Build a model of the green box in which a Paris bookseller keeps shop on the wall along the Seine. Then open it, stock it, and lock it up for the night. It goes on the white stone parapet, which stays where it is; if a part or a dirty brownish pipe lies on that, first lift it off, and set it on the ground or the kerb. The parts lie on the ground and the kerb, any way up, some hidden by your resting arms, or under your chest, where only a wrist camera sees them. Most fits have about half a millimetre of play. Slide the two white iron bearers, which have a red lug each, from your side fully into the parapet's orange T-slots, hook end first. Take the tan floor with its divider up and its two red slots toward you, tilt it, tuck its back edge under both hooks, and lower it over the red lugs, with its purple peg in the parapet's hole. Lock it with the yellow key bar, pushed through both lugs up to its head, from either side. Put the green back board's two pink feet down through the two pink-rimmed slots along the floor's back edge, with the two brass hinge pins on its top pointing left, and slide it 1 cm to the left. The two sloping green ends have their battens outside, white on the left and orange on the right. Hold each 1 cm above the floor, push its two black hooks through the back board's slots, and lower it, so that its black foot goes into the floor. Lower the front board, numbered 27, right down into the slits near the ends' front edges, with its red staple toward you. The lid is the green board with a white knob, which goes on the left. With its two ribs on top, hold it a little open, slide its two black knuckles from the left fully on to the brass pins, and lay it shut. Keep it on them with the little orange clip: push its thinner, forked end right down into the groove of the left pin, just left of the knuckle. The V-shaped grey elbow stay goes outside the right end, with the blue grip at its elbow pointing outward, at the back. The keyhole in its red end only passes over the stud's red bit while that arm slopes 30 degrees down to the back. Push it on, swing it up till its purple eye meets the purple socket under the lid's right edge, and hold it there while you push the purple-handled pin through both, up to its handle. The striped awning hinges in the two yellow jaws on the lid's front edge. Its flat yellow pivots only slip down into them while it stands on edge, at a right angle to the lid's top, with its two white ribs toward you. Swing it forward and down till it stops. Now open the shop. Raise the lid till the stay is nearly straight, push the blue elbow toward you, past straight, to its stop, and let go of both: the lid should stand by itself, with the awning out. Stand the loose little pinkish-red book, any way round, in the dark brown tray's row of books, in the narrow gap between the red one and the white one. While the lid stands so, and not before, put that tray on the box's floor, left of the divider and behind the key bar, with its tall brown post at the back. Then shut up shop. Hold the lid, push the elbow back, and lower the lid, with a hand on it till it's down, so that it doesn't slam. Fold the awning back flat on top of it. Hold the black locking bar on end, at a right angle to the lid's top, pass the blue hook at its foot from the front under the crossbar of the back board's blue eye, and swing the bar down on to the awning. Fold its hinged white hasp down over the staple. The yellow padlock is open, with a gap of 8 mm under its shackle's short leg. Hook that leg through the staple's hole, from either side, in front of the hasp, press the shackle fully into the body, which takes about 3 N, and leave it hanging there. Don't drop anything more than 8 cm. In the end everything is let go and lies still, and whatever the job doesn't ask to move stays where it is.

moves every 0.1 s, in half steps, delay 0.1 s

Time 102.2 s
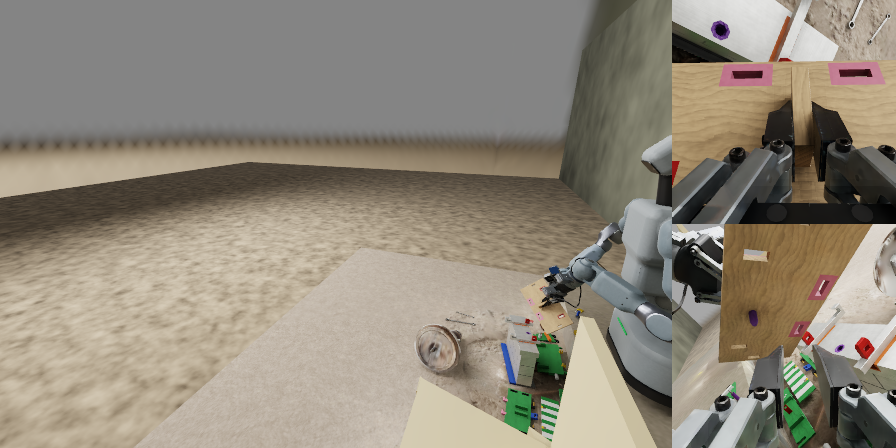C517 R781727662427507432446555563021e893653705 L757726634474587542490455589010e801684517

R490510561533502517500e503498501 L476508487478516528491
R489508559530502516500 L473518486477516527491
R493508554532502516500 L471524485477516527491
R491502551533504517500 L467532487476516527491
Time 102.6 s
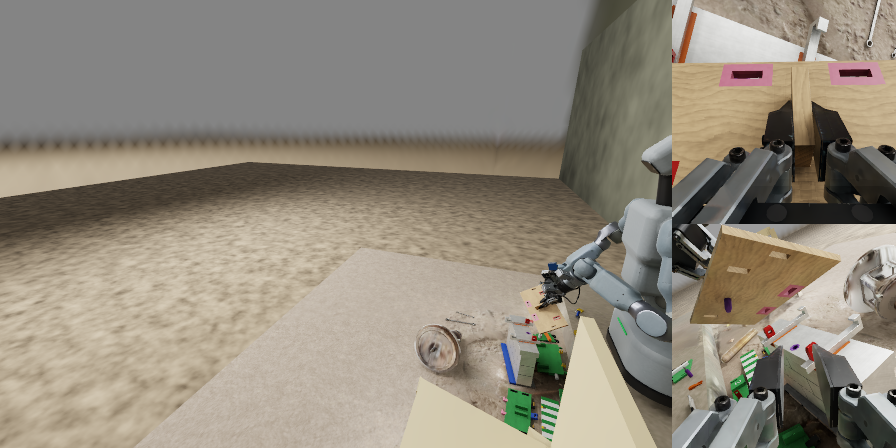C517 R779729673426514435441532574021e893652705 L751728632460586532509469595010e794683518

R493502546531502518500 L467540487476514527491
R493500537530502516500 L463552492477514527491e498504514
R494500534529502515500e520502490 L462556496478514524491e503506516
R498496519518500509500e519510484 L479542494485508514491
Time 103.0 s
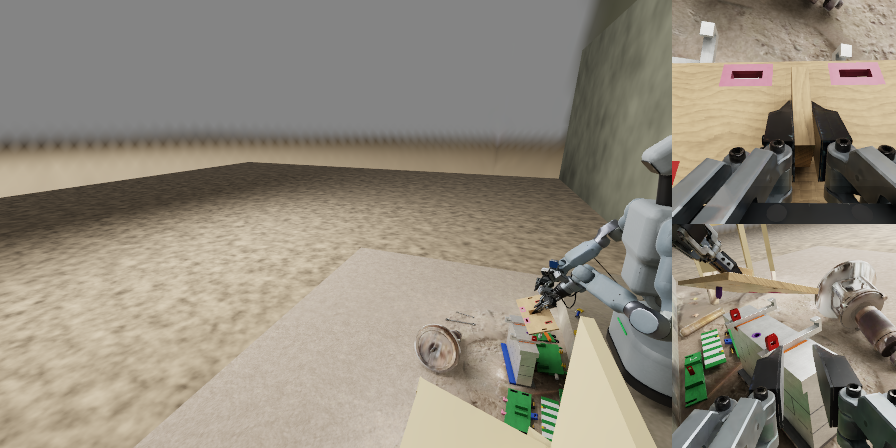C517 R778730682423520439439506579021e894650706 L743735630445580524523487596010e791683521

R496494511513504509500 L483538497487506511491
R497496508516502510500 L479534502490506512491
R499496503513500509500 L479536499489506510491e508506512
R498496505512500505500e514510484 L481530498491504509491e513506509
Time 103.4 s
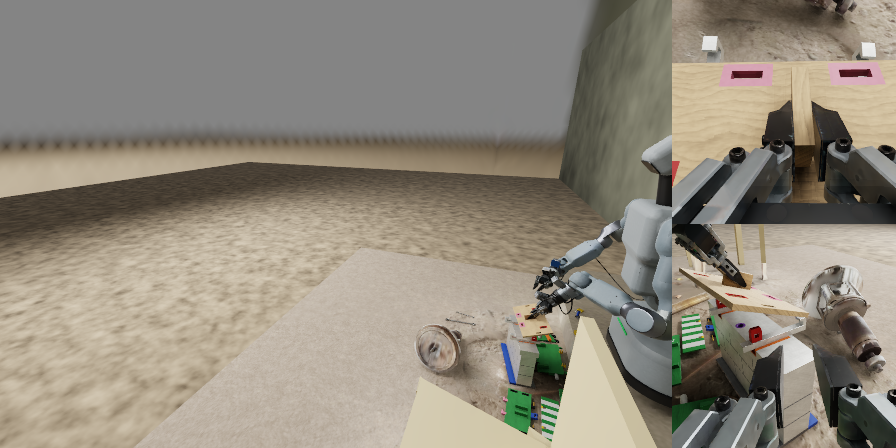C517 R777730685421521443440492580021e897651705 L739741630439577521529497596010e791683523

R499498503508500503500e517514480 L488524497494502505491
R497494504 L489522496
L491518500
L489516501
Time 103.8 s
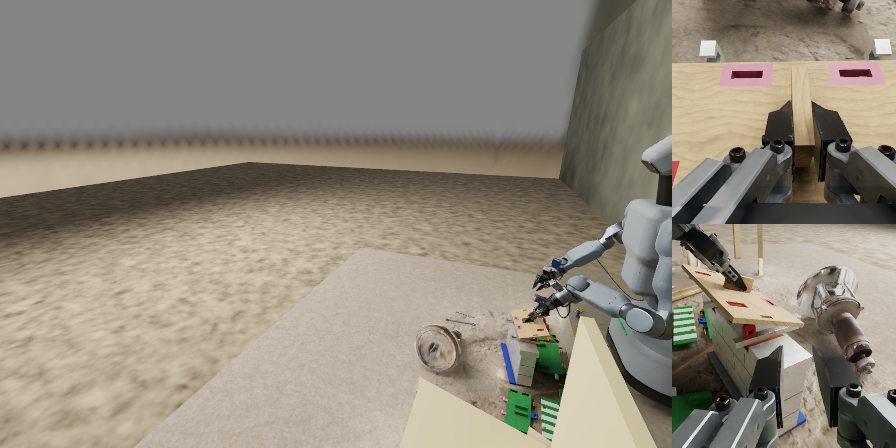C517 R777730685420523444440487579021e899652702 L737746630438576519531501595010e792684525

Re509516482 L489514501e511504504
Re509520478 L491514500e512504503
L495516498
L494512496
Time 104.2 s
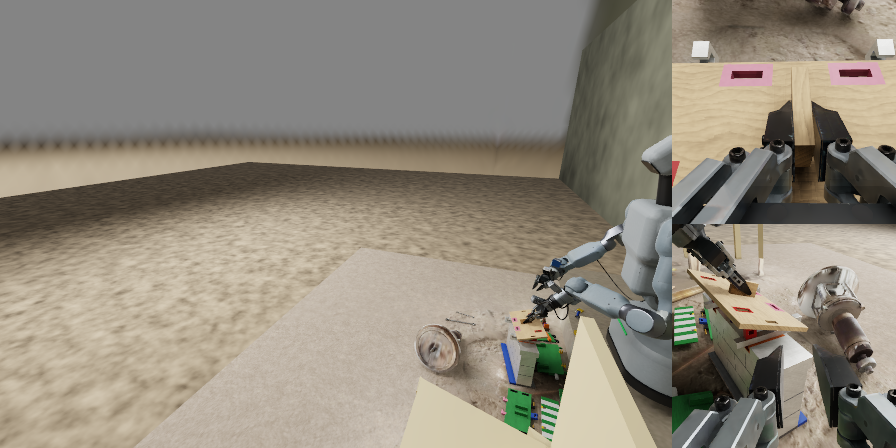C517 R777730685421523444440488579021e900654700 L736748631437576519531501595010e793685526

L495504498
L495500498
L495500498
L495500498
L495500498
L496500497
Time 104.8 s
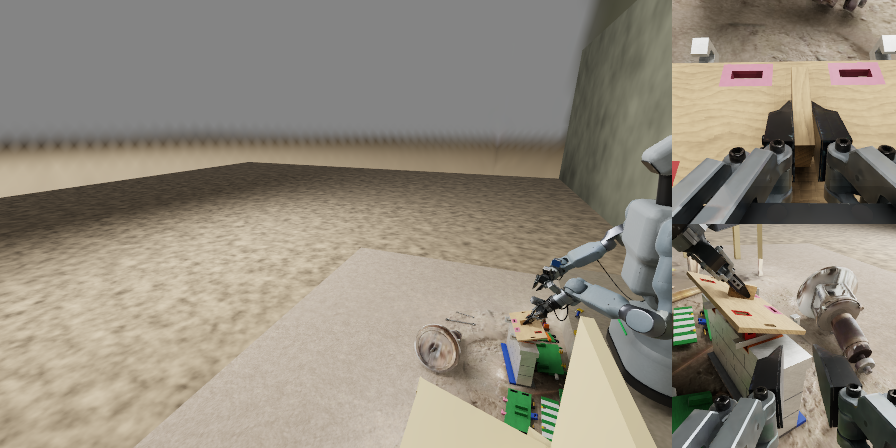C517 R777730685420523444440487579021e900655700 L736749631437576519531502595010e793685526

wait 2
L496506500
L492510502501500502491
L489512501500500504491
L492510502
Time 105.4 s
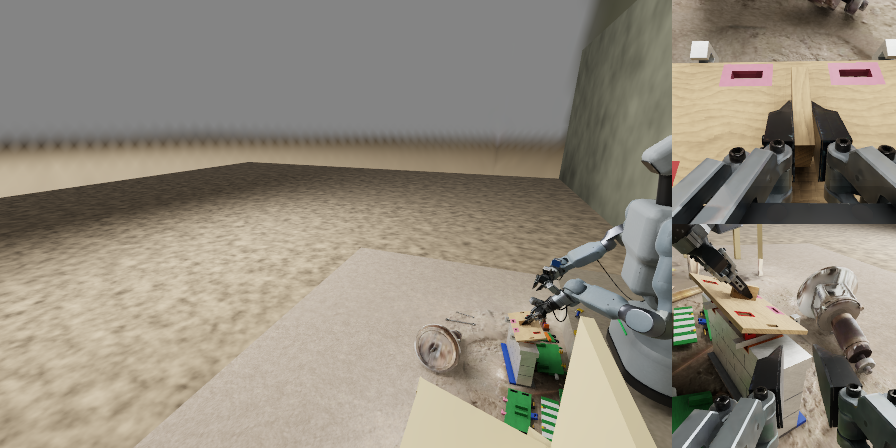C517 R777730685420523444440487579021e900655700 L734750631437575519531501595010e793685526

L491508504499500503491
L490504507502500504491
L495506504504500507491
L500508500503500512491
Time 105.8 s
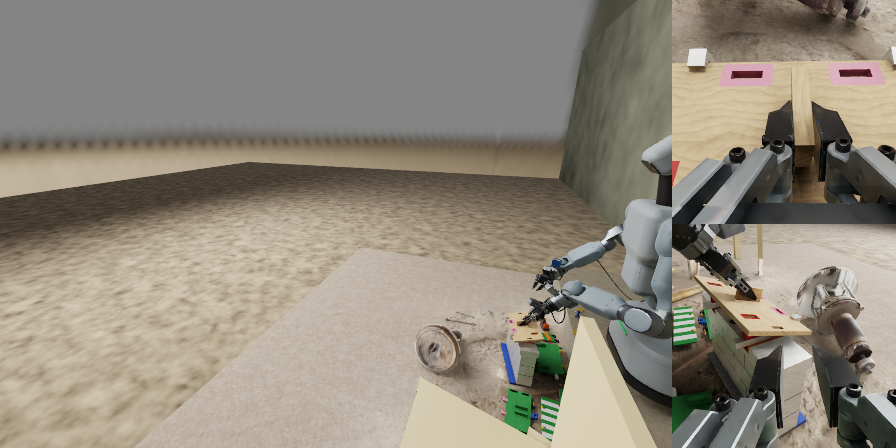C517 R777730685420523444440487579021e900655700 L732751632434573520530502595010e793685527

L502508499503500516491
L502508499504502518491
L501508497505500515491
L501508497505500515491
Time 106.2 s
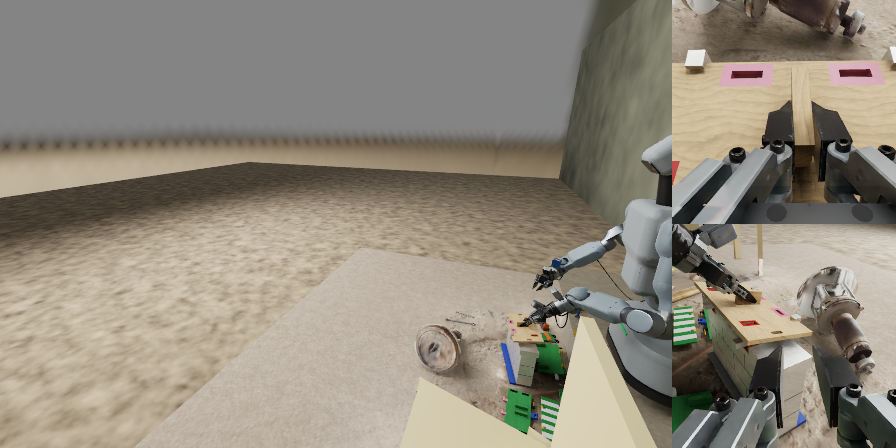C517 R777730685420523444440487579021e900655700 L733752632427564522530502595010e794685526

L502508499503500516491
L502508499503500516491
L502510499505500515491
L501512497505500515491
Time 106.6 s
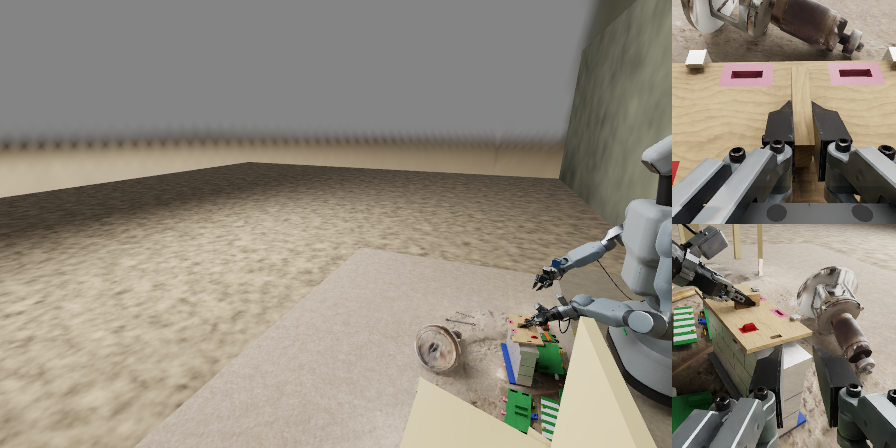C517 R777730685420523444440487579021e900655700 L733754632420555524530502595010e796686526

L499508498503500510491
L499506498
hold
hold
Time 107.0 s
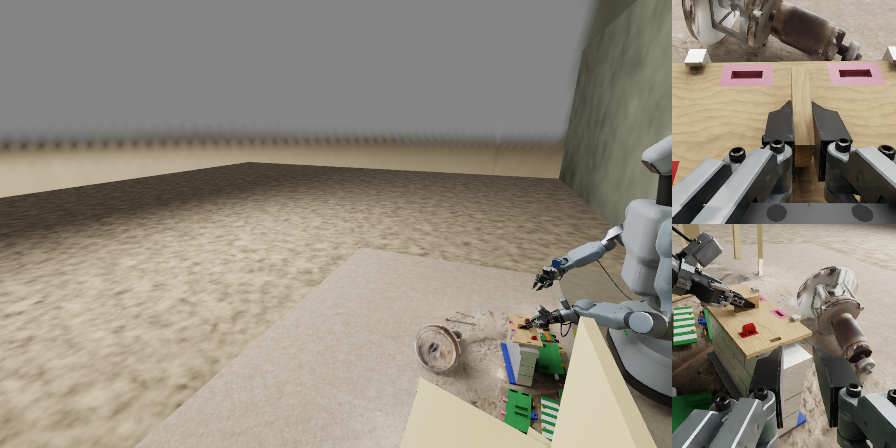C517 R777730685420523444440487579021e900655700 L733755632417549526530502595010e797686526

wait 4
L500502500500500500514
L500502500500500500510
L500502500500500500508
hold
hold
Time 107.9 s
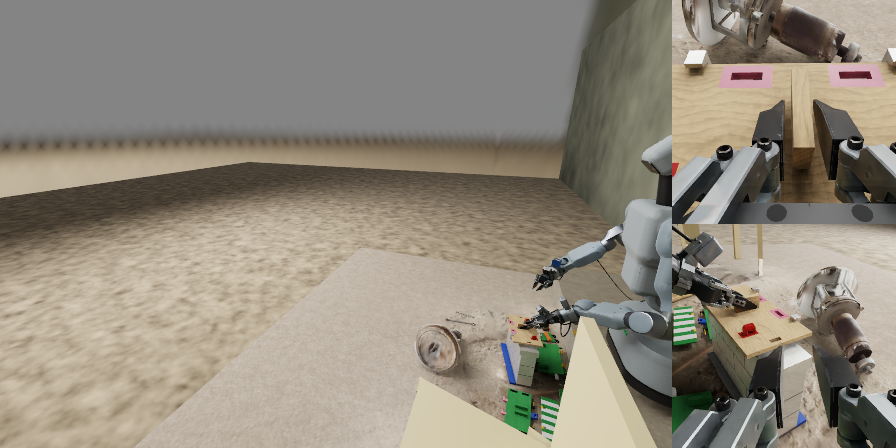C517 R777730685420523444440487579021e900654700 L733755632417549526530501595019e798686526

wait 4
R524518490508492494524 L521488492
R549536483517484485524 L542476486
R543530488515488486516 L541480489
R542528486512488488500e519488498 L537478480502506499500
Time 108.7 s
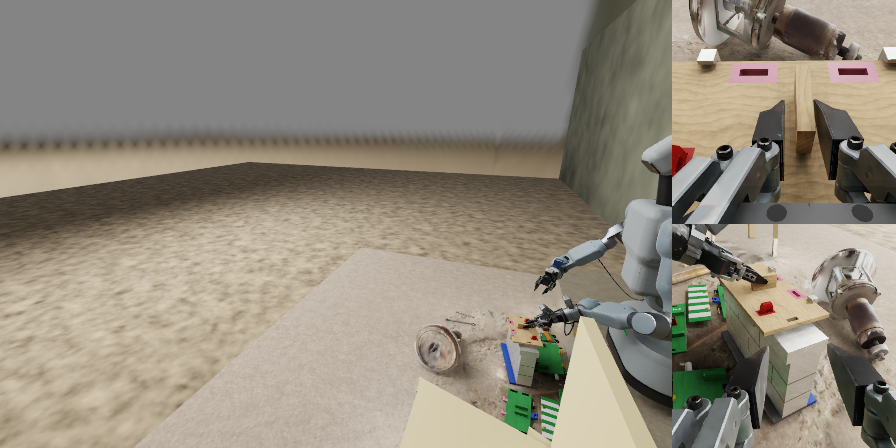C517 R783734684426532441434486574042e902652701 L737752630417549525530501595019e799685523

R553536481515486486500e520490495 L533468462501510502500
R548534485515488486500 L534470461501510502500
R548530485514488487500 L526472447502512504500
R552534484514486487500 L520464446504518505500e494456410
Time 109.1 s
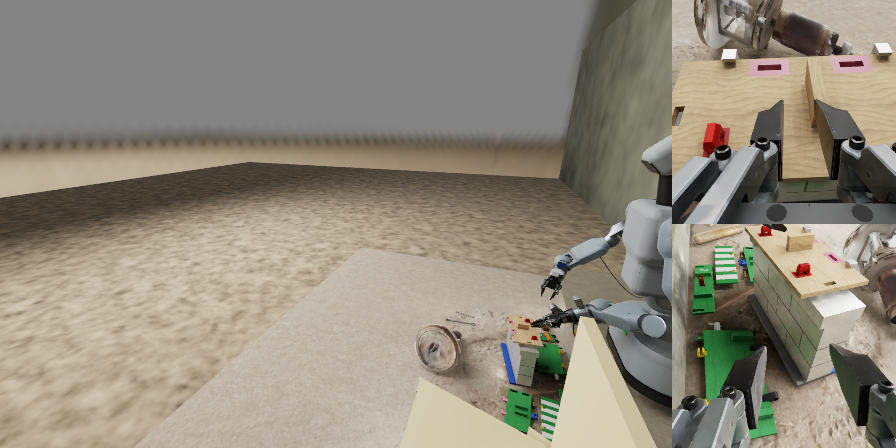C517 R793741680436545438426485566044e905648701 L743746623418547531536501593020e799682512

R559540480515486486500 L516462437504520505500e490446402
R557540479515486486500 L505462442507520505500
R558540478514486484500e513490498 L493466445506522508500
R558540478514486484500e512492497 L489468445504522507500
